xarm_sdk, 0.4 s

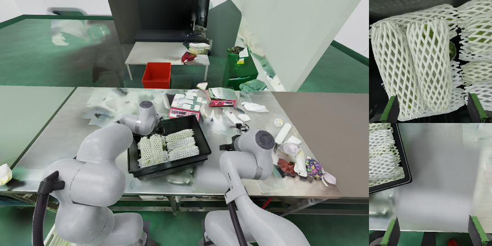R 352 -310 389, 46 2 -89, 1 -100 -1, 88. L 546 153 245, 12 1 -99, 12 -99 0, 88. Camera -89 -26 1099, 67 -3 -74, -3 -100 2
right.set_servo_cartesian([351.9, -310.2, 389.2, -179.4, -27.5, 0.5])
right.set_gripper_position(850)
left.set_servo_cartesian([546.0, 152.6, 245.2, 180.0, -7.1, 6.7])
left.set_gripper_position(850)

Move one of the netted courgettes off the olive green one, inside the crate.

left.set_servo_cartesian([528.2, 140.7, 189.3, 181.9, -10.0, 10.4])
